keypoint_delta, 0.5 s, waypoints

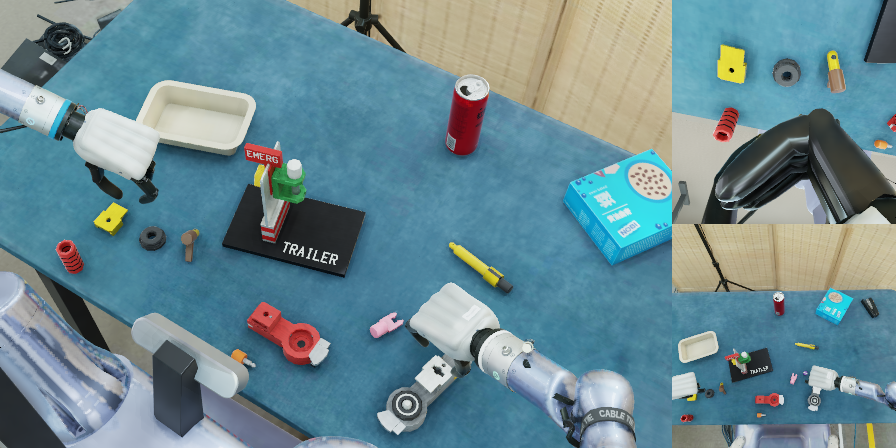R 144 1057 481, -20 96 -19, -68 1 73, 48, tips -26 90 120, -43 125 141, -31 76 72, -48 78 65, -63 79 55. L -303 1005 711, -7 95 -32, 96 -2 -26, 28, tips 9 94 115, 31 117 139, 28 79 84, 44 75 72, 59 76 62. Camera 1135, 0 83 55, 100 0 0

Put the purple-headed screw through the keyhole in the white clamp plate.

R492510567489503517517502504t501502497i500493499 L500500500506500499494500502t500500500i500499500
